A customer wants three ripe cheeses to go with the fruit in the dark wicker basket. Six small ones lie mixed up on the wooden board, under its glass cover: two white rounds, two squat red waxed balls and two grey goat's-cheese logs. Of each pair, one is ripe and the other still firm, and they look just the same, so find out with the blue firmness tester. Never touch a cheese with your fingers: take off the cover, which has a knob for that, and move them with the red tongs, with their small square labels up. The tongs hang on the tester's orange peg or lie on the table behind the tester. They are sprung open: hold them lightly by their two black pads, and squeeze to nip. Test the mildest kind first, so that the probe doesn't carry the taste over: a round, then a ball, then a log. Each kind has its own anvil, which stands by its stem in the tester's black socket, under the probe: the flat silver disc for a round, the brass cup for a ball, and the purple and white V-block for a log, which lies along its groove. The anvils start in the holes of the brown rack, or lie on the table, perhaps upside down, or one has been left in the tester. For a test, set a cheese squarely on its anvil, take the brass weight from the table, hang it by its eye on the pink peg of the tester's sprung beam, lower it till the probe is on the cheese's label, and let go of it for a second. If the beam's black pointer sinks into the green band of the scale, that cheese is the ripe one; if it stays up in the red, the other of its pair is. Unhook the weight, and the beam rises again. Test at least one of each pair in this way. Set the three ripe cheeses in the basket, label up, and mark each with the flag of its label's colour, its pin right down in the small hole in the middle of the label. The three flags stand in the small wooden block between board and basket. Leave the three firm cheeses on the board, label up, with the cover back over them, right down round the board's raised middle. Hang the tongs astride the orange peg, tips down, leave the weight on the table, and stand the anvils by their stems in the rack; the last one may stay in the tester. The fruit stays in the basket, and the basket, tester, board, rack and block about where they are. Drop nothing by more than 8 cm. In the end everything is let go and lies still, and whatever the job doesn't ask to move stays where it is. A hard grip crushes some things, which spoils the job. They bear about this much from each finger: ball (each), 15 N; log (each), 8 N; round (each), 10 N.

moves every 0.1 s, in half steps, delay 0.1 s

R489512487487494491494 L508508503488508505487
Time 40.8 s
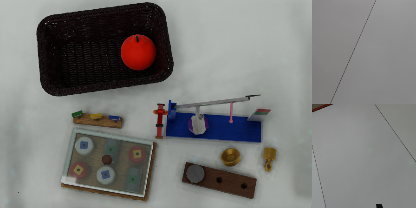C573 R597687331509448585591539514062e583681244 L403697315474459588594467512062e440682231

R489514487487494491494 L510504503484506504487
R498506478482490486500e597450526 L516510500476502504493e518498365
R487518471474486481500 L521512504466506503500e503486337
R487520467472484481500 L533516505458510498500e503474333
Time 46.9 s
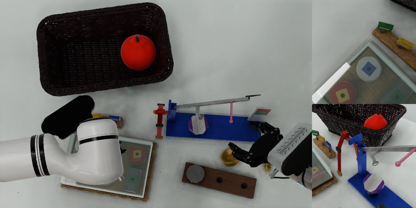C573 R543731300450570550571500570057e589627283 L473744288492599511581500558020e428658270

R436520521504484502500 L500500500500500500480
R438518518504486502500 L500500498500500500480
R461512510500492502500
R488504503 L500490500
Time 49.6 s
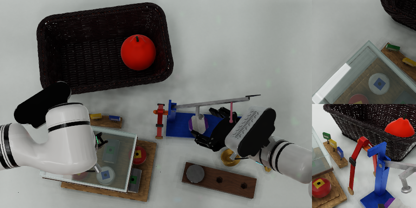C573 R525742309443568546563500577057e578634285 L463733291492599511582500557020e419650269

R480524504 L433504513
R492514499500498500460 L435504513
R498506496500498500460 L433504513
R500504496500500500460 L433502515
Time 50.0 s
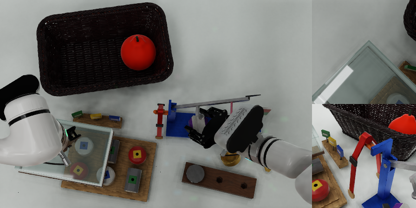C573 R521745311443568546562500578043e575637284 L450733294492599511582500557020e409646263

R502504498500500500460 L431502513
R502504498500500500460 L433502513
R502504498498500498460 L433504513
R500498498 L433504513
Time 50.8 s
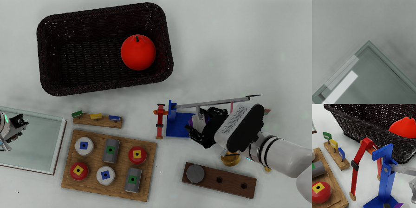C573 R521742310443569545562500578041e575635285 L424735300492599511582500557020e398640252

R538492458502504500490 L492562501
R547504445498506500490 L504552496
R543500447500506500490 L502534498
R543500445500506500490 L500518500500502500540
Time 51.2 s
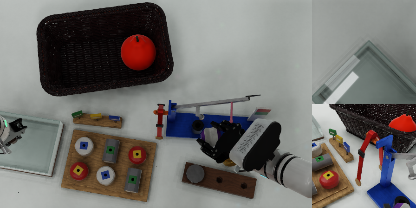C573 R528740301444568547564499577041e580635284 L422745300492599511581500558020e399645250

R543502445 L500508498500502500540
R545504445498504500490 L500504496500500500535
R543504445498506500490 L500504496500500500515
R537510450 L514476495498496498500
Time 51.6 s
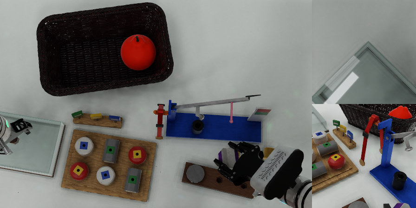C573 R537740290445568548566500575041e587641281 L422746301492599512582500558059e399646251

R536514454500504500490 L526450495498492496500
R527512465 L524450502500494496500
R524524463498504502490 L537470504495488494500
R526536459 L557482506493480491500
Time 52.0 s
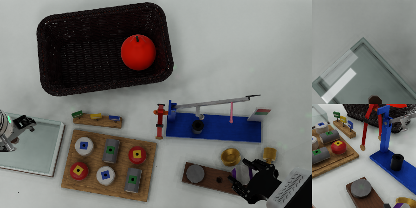C573 R544743282447568550568499574041e593647276 L427738300494599509578499563061e399643253

R517526468 L574484515495480486500
R501508486 L571486511493480487500
R498500496 L571484511493480489500
R498500496 L571484511493480489500
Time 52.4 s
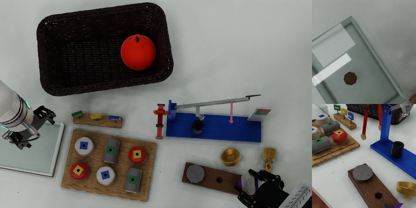C573 R547747278447568550568500573041e596652273 L440735302501600504567496575061e404645259

L571484511493480487500e533520525
L571484509495480486500e532520523
L571486507493480487500
L571486509493480489500
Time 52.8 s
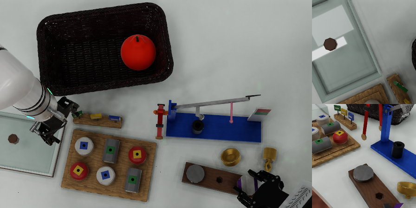C573 R547747278447568550568500573041e595652272 L454731304510599500553494584061e411648265

L571484511493478489500
L573484509493480487500
L569484511495480486500
L571486509495480486500
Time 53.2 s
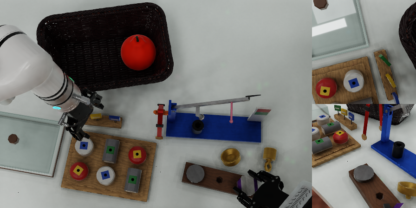C573 R547747278446568550568500573041e595652272 L469728307519598498538495592061e418649270

L571486509493480487500
L573484511493480487500
L545490507497488492500
L539492504497490494500
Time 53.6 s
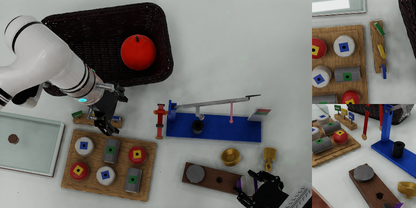C573 R547747277446568550568500573041e595652272 L482725309528596497524496597061e424650273

L541490506495486492500
L545490507497488492500
L526494503498494496500
L521496504498496496500
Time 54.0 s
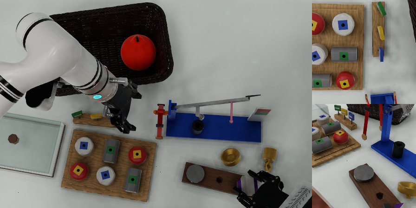C573 R547747277446568550568500573041e595652272 L489723310532595497515498599061e427651274

L522496504498494496500e514510501
L524494504500494496500e514512499
L518496502500494496500
L514498501
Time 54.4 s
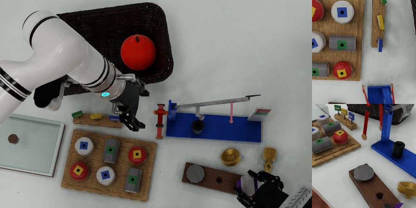C573 R547747277446568550568500573041e595652272 L494722310535594497511499599061e429652275

L512498501498496498500
L514498503
L514498503498496496500
L514498501
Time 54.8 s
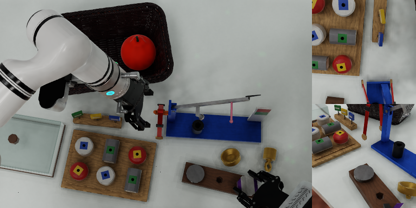C573 R547747277446568550568500573041e595652272 L496722311536593497508500600061e431652275

L508498501
L504500500
hold
hold
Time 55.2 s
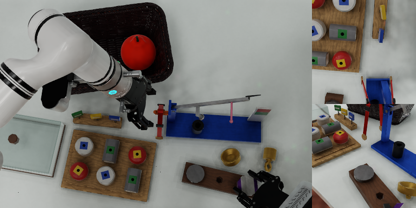C573 R547747277446568550568500573041e595652272 L497722311537593497507500600061e432653275

R498502502 L512522499
R498506504 L522544498
R498512504 L522552496
R500516502 L522552496
R500518498 L516540496
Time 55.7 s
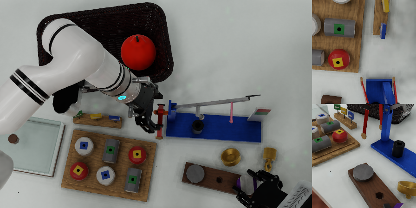C573 R546748278446568550568500573041e595653272 L501729311537593497507500600061e435655274

R500520498 L510528495
R500512498500502500515 L502514500500498500484
R500504500500502500515 L500506498500498500484
R500502500500500500513 L498502500500500500490
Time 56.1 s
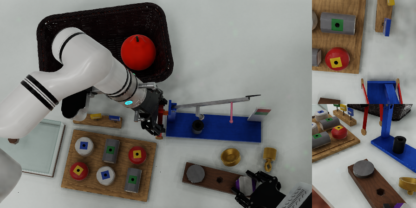C573 R546751278447568550569500573047e595655271 L503734310537593497507500600052e437658273

hold
hold
hold
hold
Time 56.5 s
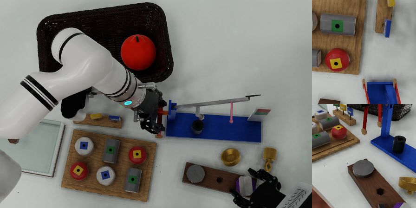C573 R547751278447568550569500573055e595655271 L503734310537593497507500600048e436658273

R513484489 L494492501
R524468475 L488482501
R505466485498498496500 L466484501
R476468498497494494500 L446490502
R455474511498492496500 L437486492505512510500
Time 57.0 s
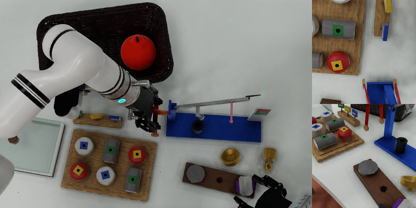C573 R547746274446569548567500574055e596652272 L499731311538593497508500600048e434656273

R451484513497492494500 L442476484510526515500
R445488514497490494500 L447474477510532517500
R445490512496490496500 L447476475510530517500
R447488511498490496500 L459482468510532517500
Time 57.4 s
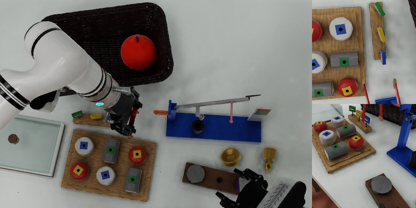C573 R536742276446572543563500578055e588647278 L488727307528596497526495597048e427653273

R447488509497490494500 L464488463510532517500e487498495
R468494505498494496500 L471496457510532517500e493504493
R490498503 L477500450510532519500
L482506446510532519500
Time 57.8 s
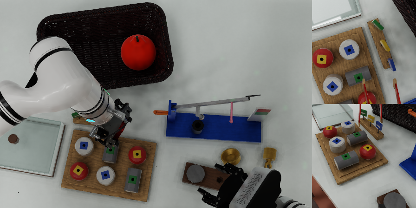C573 R528741278446574539559500581055e580642282 L482724299516599499549493587048e425652272

L486508445512532517500
L492508443512532517500
L492510441510532517500
L495508448510532515500
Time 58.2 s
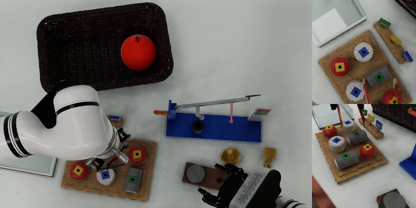C573 R528741278446574539559500581055e580642282 L479726286503600505568494573048e426653272

L496506458509526513500
L497504466507520509500
L498502482505512506500
L499502486503510506500
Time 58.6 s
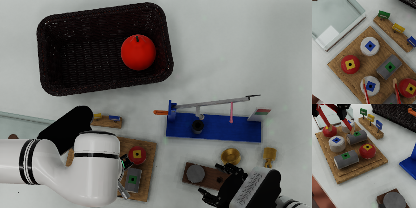C573 R528741278446574539559500581055e580642282 L478727278497599510580497560048e430655273

L498502484505510506500
L498502484505510506500
L499502486502510504500
L499500490502508504500
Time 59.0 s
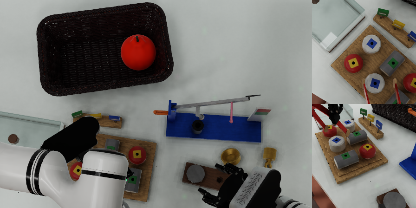C573 R528741278446574539559500581055e580642282 L478728275494599512584498555048e433656273

L497500490502506504500
L499500490502508504500
L499502490502508504500e513488513
L499500494e509484513
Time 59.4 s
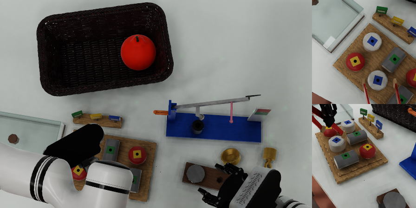C573 R528741278446574539559500581055e580642282 L478728272492599514586500550048e435656274

hold
hold
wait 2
R487518509 L498526504
R472536519 L497552508
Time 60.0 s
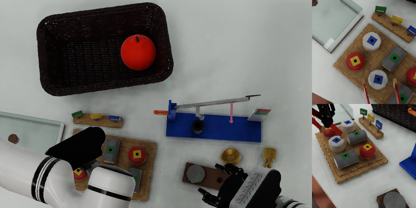C573 R528741278446575539559500581055e579642282 L478729272492599515587500549048e435655275

R464544522 L495546507
R466544520 L494532505
R473532513 L498516502502498500486
R481522506 L498504502502498500486
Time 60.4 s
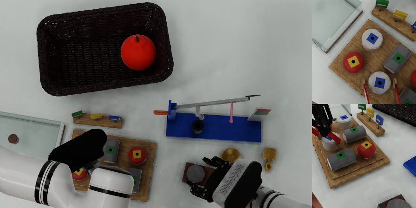C573 R522750283446575540559500581055e575646282 L477737273492598515587500549046e433657273

R490510503500500500460 L500500500500500500490
R496502500500500500460 L498502500500500500491
R498500498500500500460 L498502500500500500491
R498500500500500500461
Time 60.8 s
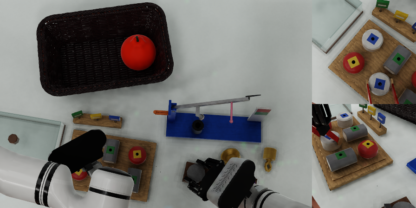C573 R520752284446575539559500581039e573647281 L477737273492598516587500549044e433657273

R498500500500500500461
R498500500500500502461
R496496500
R496490502
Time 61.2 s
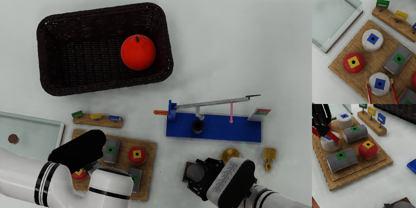C573 R520752284446574539559500581039e573647281 L477737273492598516587500549044e433657273

R497470508 L500460500
R499454514502502500490 L500420500
R504452538502512500490 L502442504
R506456556502520500490 L500484502
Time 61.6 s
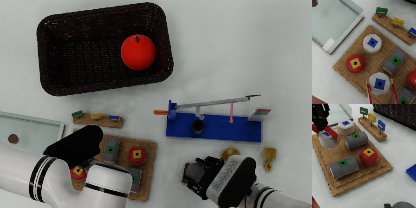C573 R520746285447575540560501580039e573642283 L477728273492598515587500550044e434654275

R509462565502524500490
R509466565502524500490
R506480540502514500490
R504494536502512500490 Le503488508
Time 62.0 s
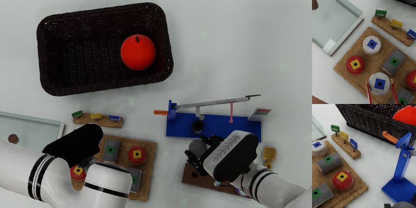C573 R521739296454575548572500570039e572634285 L477727273491598515587500549044e435654275

R504502542500514500490 Le503486510
R503502546502514502490
R503500526502508500490
R504502520500506500490
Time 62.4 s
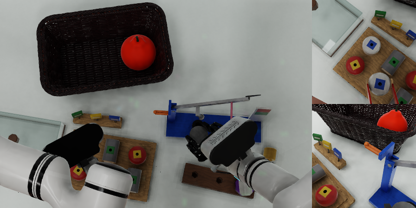C573 R522739303458574552578500563039e571633286 L477727273492598516587500549044e435652276

R500506518500506502490
R502506522502508500490
R502506516500506500490
R497502514
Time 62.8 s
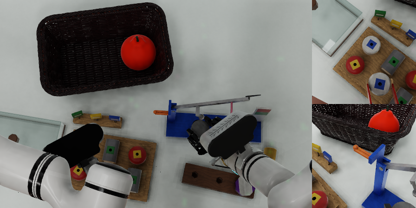C573 R523740307461575554581500559040e571633285 L477727273492598516587500549044e435652276

R499502514500504502490
R500500516502506502490
R502504516
R499504510500504500490
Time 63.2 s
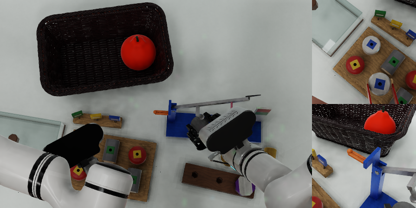C573 R523741309462574555582500557040e570634285 L477727273492598516587500549044e435652276

R501500506e492496501
hold
hold
hold
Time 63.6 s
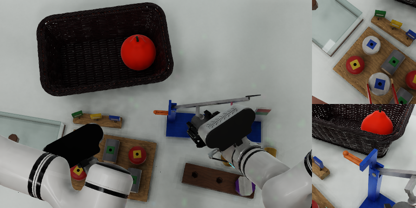C573 R523741310463575556583500556040e569634285 L477727273492598516587500549044e435652276

hold
R498502498
R498506498
R500512500
R500516500
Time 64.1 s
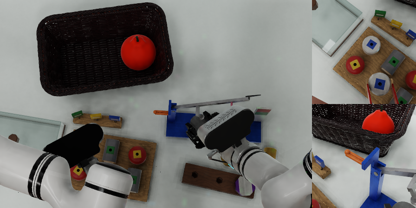C573 R522742310463574556583500556040e569634285 L477727273492598516587500549043e435652276

R500518498
R500520498
R502512498500500500517
R500504498500500500517
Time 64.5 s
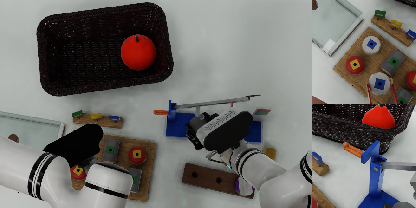C573 R522745310463574556583500556040e569637285 L477727273492598516587500549043e435652276

R500502498500500500514
hold
hold
hold
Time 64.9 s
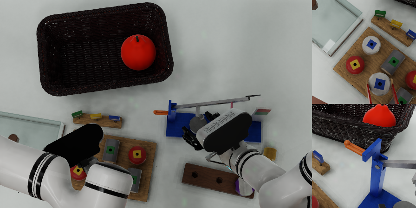C573 R522746310463574556583500556055e569638285 L477727273492598516587500549043e435652276

hold
R513480487
R523460470
R542464474498504498487
R554476478496506496487
R562488482493510495492
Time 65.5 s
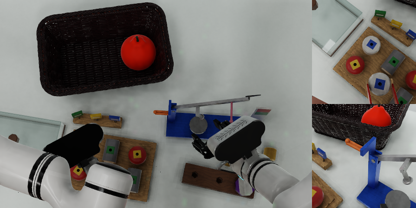C573 R528740304464576555584500555047e572634285 L477727273492598516587500549043e435652276

R563496484492512497500
R567498483492512497500
R566498481491510495500
R564498481491510495500
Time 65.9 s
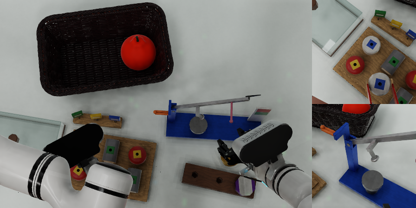C573 R541739299470580552587501549043e579631285 L477727273492598516587500549043e435652276

R564498481491512495500
R564498481491512495500
R556498482494510497500
R539498488496506498500
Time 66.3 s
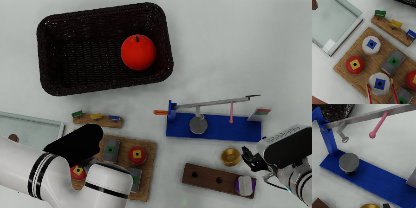C573 R554739295477584549591500542043e585628284 L477727273492598516587500549043e435652276

R531498491496506498500
R529498491496506498500e506488499
R527500491496504498500e504490500
R518498496498502498500
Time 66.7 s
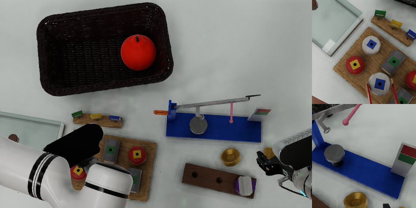C573 R561739293480586547592500538043e589626283 L477727273492598516587500549043e435652276

R516498496
R514498497498504500500
R510498497506466479500
R504500500514426460500
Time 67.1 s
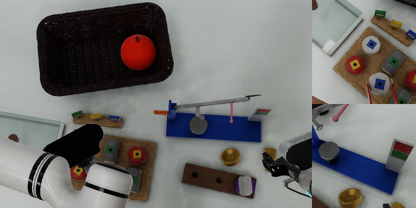C573 R564739292482587547591496542043e588625283 L477727273492598516587500549043e435652276

R488498501518414456500
R490498501520414456500
R490500497518414456500
R490500497516414456500e403520500
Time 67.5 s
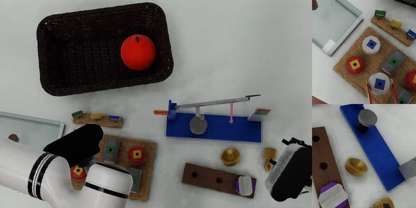C573 R565739292483586547543464582043e574627286 L477727273492598516587500549043e435652276

R488500499516414456500e403524492
R488500497518412456500
R492502497518414456500
R492502497516416456500
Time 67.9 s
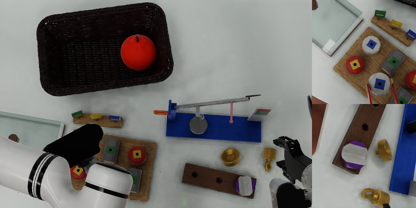C573 R565739292482586547472450582043e556632284 L477727273492598516587500549043e435652276

R492502499517414454500
R494502499517414454500
R493502495516414456500e461526474
R494502497516414456500e471522477
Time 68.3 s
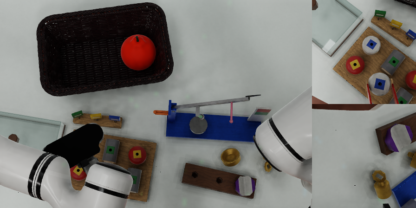C573 R565739292482587547415463537043e542639278 L477727273492598516587500549043e435652276

R500506500503460470500
R500510500490500483500
R505508506487510487500e481430506
R505506510487512487500e495424513
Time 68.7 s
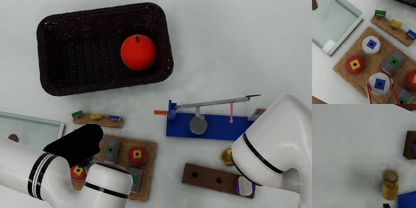C573 R565741291489590541403481515043e535637274 L477727273492598516587500549043e435652276

R503498514493510493500
R499494512
R500498502e507492505
hold
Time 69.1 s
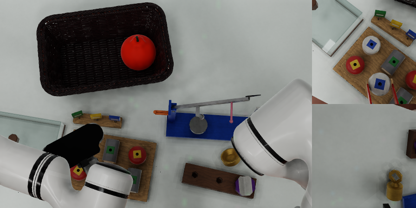C573 R565742292495593537403486520043e534628276 L477727273492598516587500549043e435652276

hold
hold
hold
R498524496
R493548493500502500500
